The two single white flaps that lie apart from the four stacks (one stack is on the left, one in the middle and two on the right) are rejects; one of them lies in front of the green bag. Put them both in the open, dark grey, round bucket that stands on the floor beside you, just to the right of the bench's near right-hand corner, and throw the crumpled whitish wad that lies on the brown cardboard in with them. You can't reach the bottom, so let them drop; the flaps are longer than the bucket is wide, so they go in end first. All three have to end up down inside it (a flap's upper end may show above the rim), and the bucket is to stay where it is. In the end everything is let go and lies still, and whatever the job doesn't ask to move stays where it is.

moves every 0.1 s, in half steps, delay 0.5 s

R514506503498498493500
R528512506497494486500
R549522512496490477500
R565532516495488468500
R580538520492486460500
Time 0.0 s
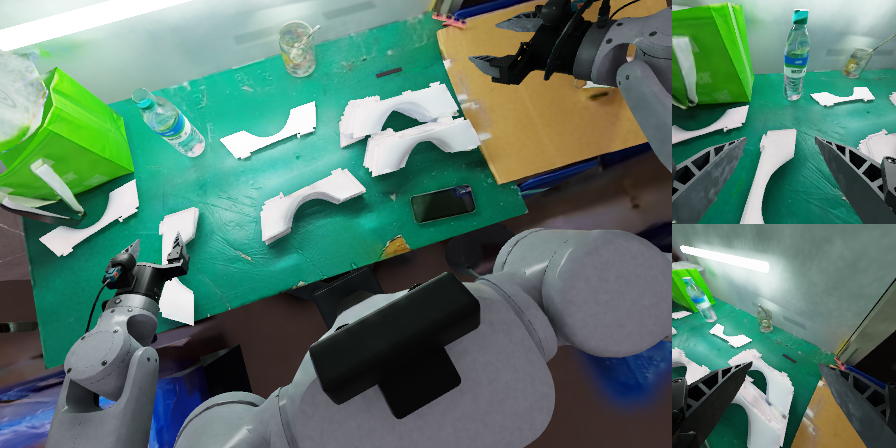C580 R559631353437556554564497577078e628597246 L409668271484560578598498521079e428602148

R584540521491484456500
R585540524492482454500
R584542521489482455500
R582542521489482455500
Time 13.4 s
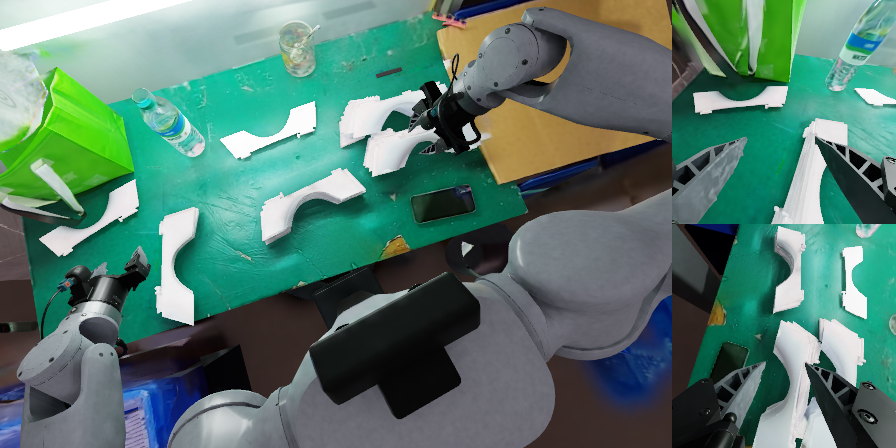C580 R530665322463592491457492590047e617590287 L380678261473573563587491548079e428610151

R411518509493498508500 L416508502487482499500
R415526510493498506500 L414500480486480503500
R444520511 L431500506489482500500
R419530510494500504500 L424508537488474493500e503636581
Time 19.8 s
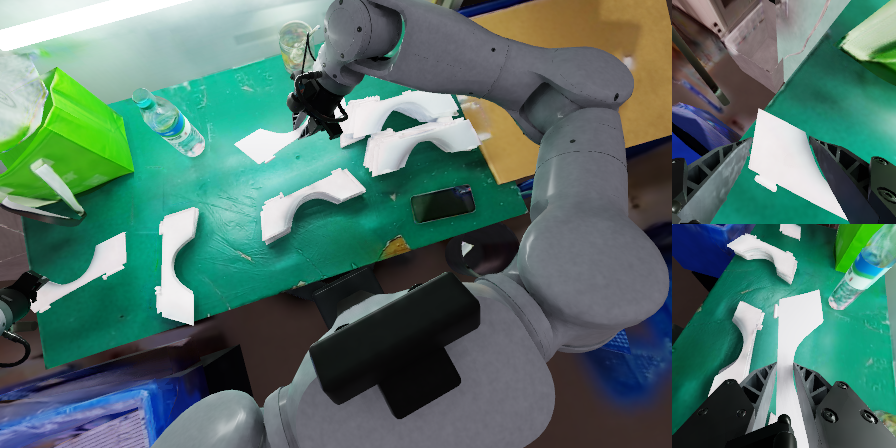C580 R481661321454586478444492583017e585609311 L340684241470592524559499581065e406591175

R637522456508496497490 L622460555506520496490e522452498
R637530454506496496490 L622466566508520497490e511466504
R637534454507498494490 L621474565506522496490
R635536455505500491490 L621478574506522496490
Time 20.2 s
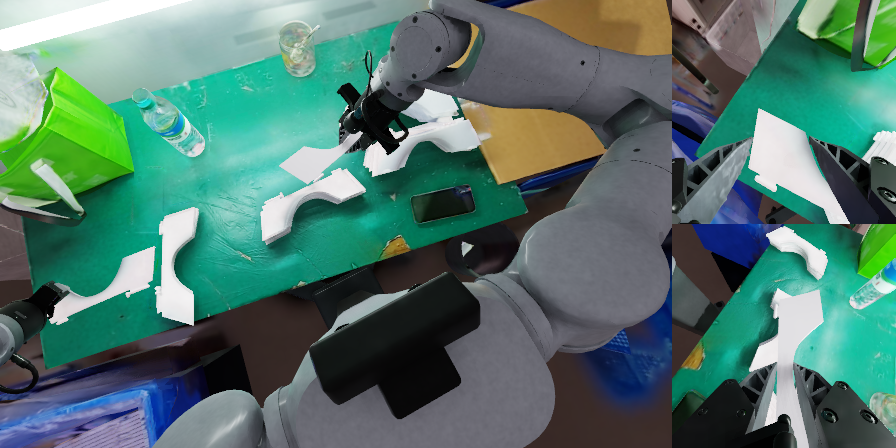C580 R506658311456587479436485575017e606598299 L364672241478594527569495572065e412570168

R634538453505500491490 L622480579508522497490
R634538453506500490490 L624484584510522495490
R633538448504500489490e501438397 L622486583508520495490
R629536449505500487490e493448405 L625486586509522493490e457610533
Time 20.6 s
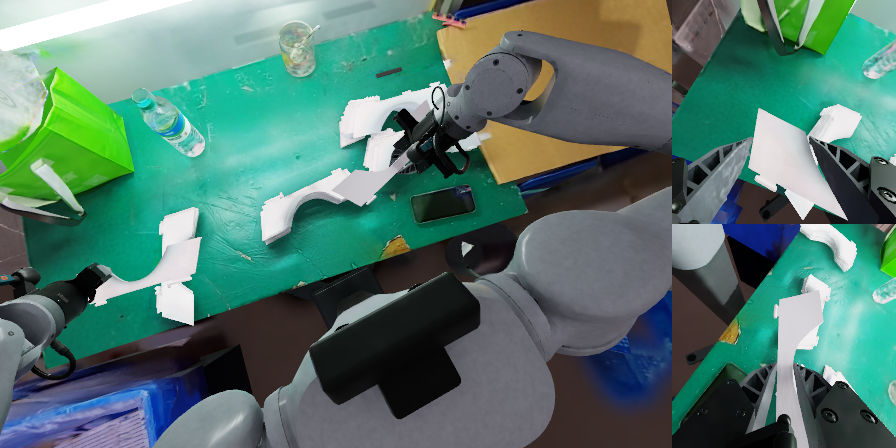C580 R531663303457588482432481571017e622584278 L388666252486593533577490563065e414565168

R624532449506502485490 L627486587511522494490e465674542
R624532449507502481490 L626490585509520493490
R626534445508502479490 L632488591512522490490
R623538446509504476490 L633480600515522489490
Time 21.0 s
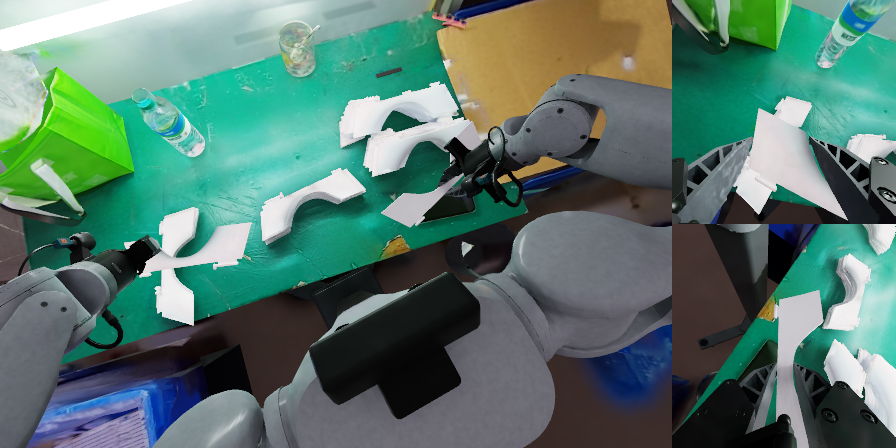C580 R557671293462591485428481567017e625569257 L410663267491592537585487552065e410577171

R623540448512504475490 L630482592512522492490
R618548455512502475490 L626484591511522494490e516558630
R616556459513502473490 L623486588510520495490e518534627
R608568470517500472490 L617488585508520497490
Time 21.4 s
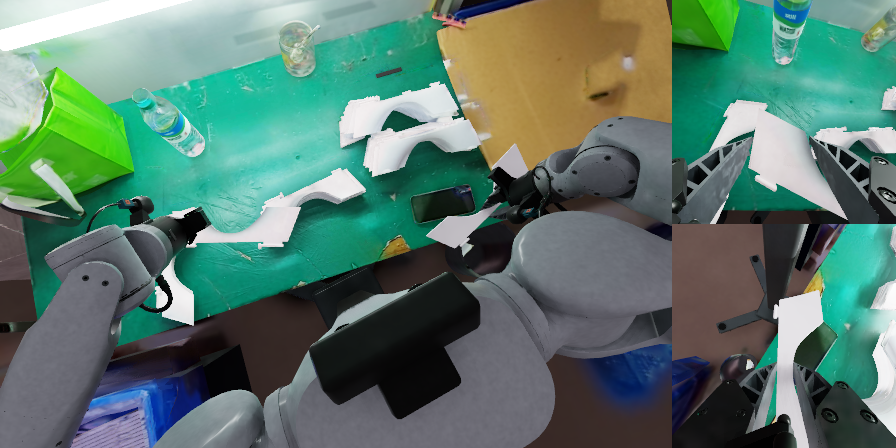C580 R581678284474596491425486565017e622561243 L433663282499591541591484539065e407608183

R603576477518498475490 L620488584508520497490
R592588490519496479490 L620488584508520497490
R586596499519494479490 L621490582508520495490e541492610
R576606508520492482490 L619492582508518497490e541478606
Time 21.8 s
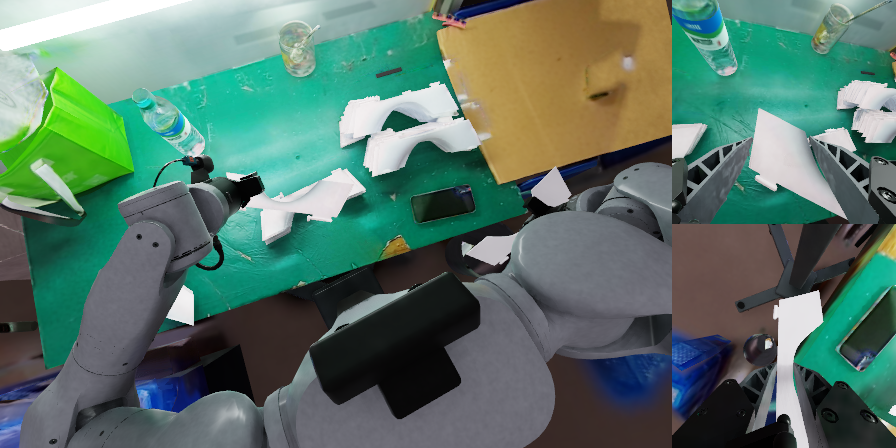C580 R606688275493600501423494564017e620559236 L457661299508588546594478525065e412628207

R569610516519490484490 L612492581507518498490
R564616524518490486490 L619490580506520496490
R558618533520490488490 L620492578506518496490
R551620539519490490490 L619492575506516496490e569468584
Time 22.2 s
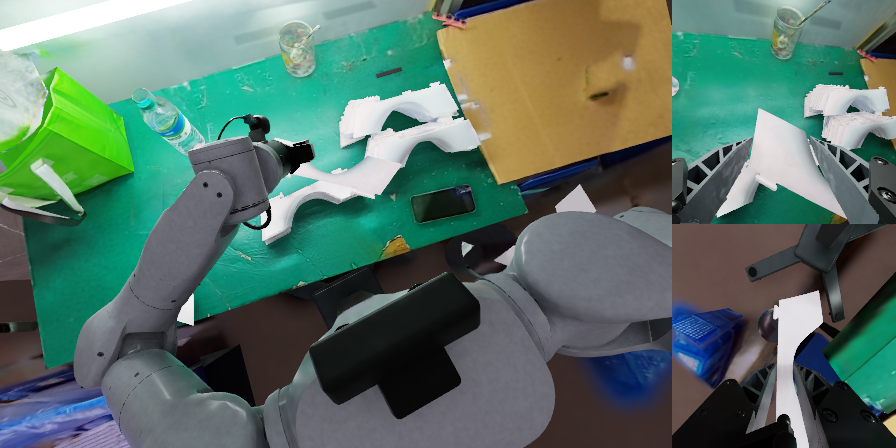C580 R628705273511598515421500561017e624569238 L480660316517586548596474511065e421633230

R546622543519490490490 L616492572506516496490e570460576
R536624546518492492490 L593490565506514500490
R528626539517496494490 L583494553504512500490
R515612529514500497490 L560494538503508499490
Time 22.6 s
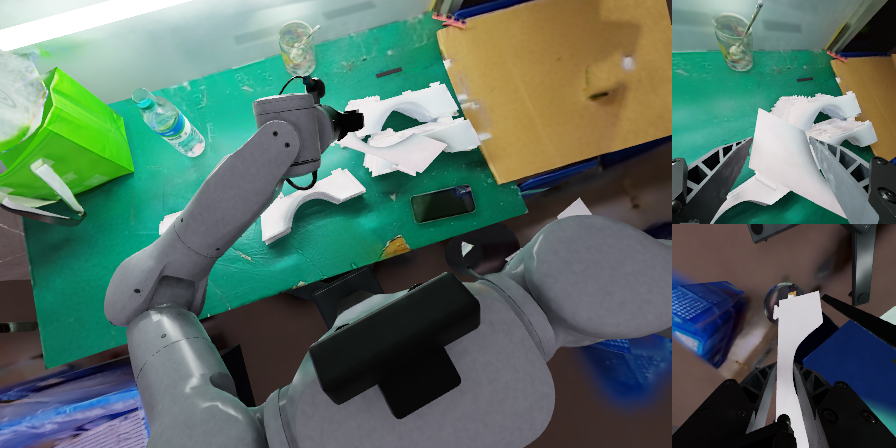C580 R643727274521594528418501557018e628590244 L502660332524584549596473498065e433629248

R503598520509502499490 L545494528503506499490
R496572516 L522494515
R494552510 L509496504
R493528508 L502496501e492486505
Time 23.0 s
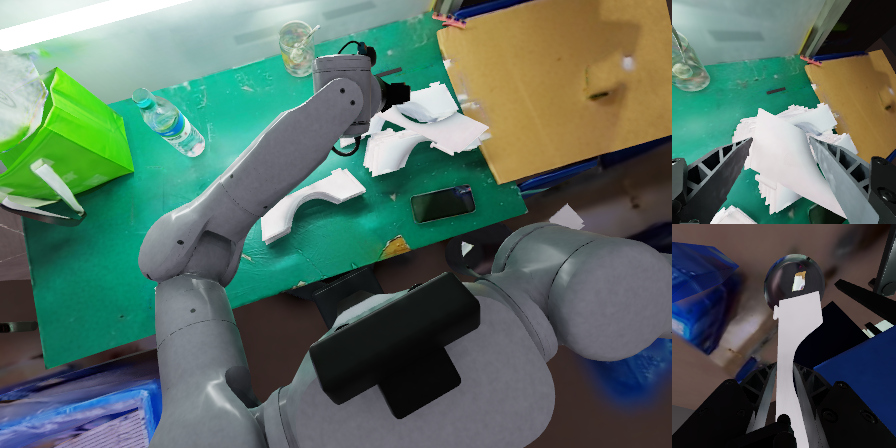C580 R654751280525588540413502550018e623616243 L522659345530582549595473488065e445625260

R494512504 L502496501e492486505
R494504504 L499494504
R495502502 L500494504
R495502502 L501494503
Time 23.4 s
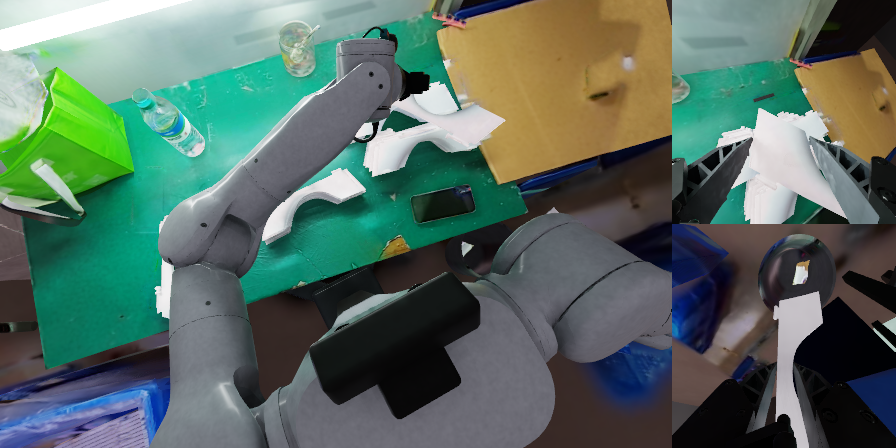C580 R655765282525587543413501550018e612635243 L527659348531581549595473485065e451622264

R496502500 L502494501
L502496501
L502496501
L502496501
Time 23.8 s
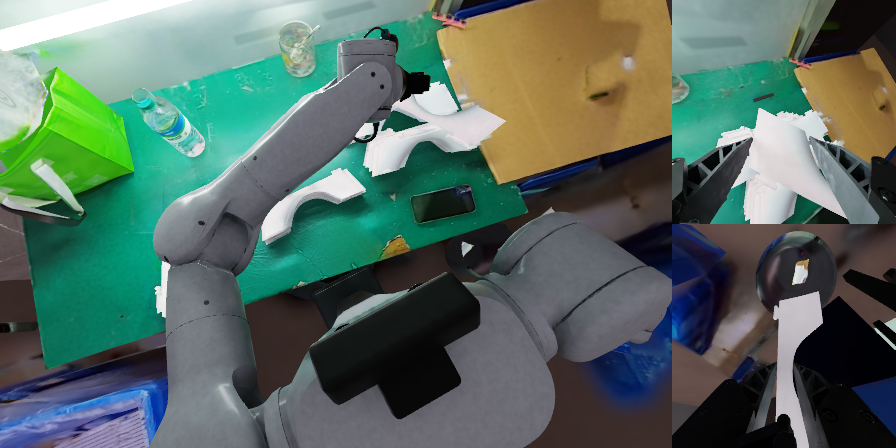C580 R655766282526587543414501551018e610638244 L527659348531581549595473485065e450621264

L502496501
L502496501
L502496501
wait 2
R499500502500500500540
R499498502500500500540
R500498500500500500538
R503498499501500498518
R506498500501500498505
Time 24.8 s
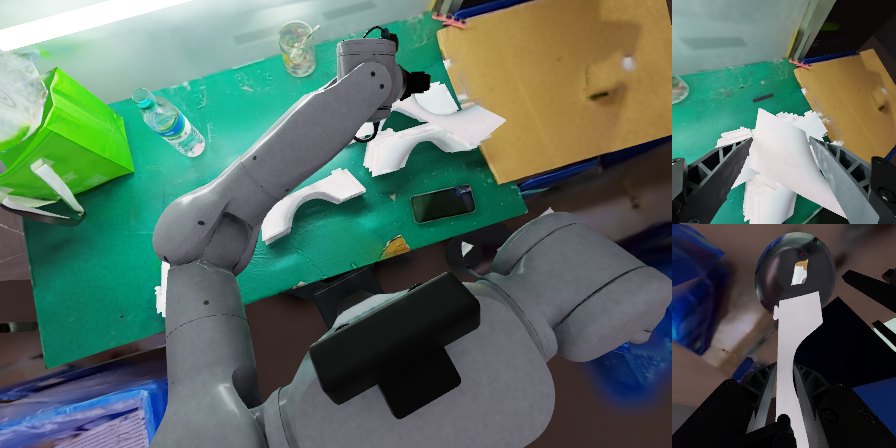C580 R654767282525587543414500551018e610638244 L528659348531581549595472485065e450621265

hold
hold
hold
hold
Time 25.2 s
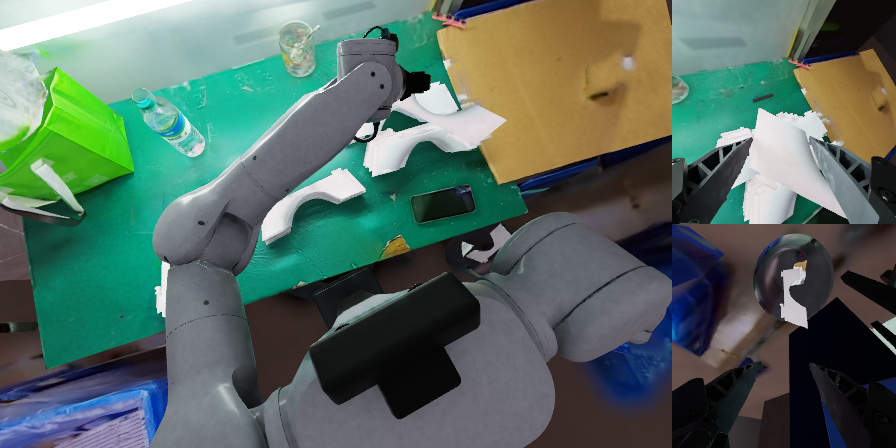C580 R654767282525587543414500551061e610638244 L528659348532581549595472485065e450621265

R500482500
R499464502
R501430503501498503500
R499406502503498503500
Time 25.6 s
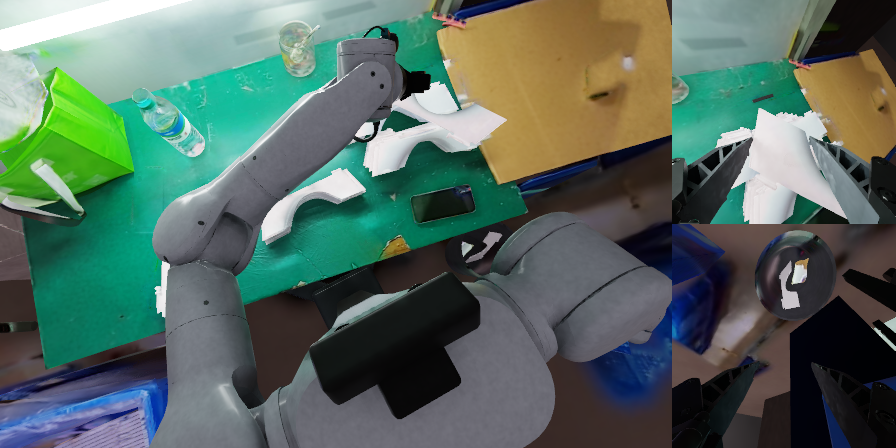C580 R654767282526586543414501551062e611636243 L528659348532581549595472485065e450621265

R495384502504496506500
R485374505506494511500
R476370506509492516500
R468372505510492519500e530366529
R461376507511492521496e516378525
